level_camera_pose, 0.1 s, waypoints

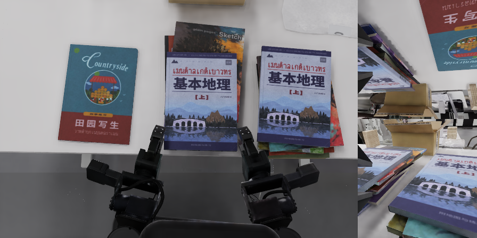R 160 1061 191, -20 50 85, 12 87 -48, 37. L -50 1059 194, 23 49 84, 13 -87 47, 36. Camera 1152, 0 98 22, 100 0 0
R540765298480550585512587452037 L488765299523549584513413547036

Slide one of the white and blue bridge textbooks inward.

R542764299481549585512587452037 L486766297524543587512410542037
